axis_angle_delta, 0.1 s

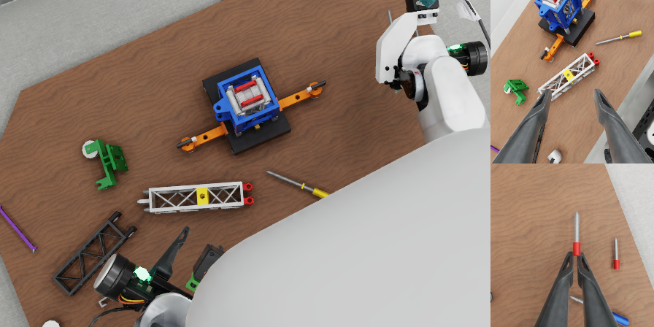R 332 -270 69, 64 -20 -74, -32 -95 -3, 5. L 192 76 168, 55 -52 -66, -81 -53 -26, 40. Camera 151 45 817, 15 -8 -99, -45 -89 0

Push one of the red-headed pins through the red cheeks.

right position: -0.1 0.4 0.3; rotation: 0.74 -0.03 0.67 0.5; gripper: 0.0
left position: -0.4 0.1 0.2; rotation: 0.06 -0.96 -0.28 8.9; gripper: 4.1
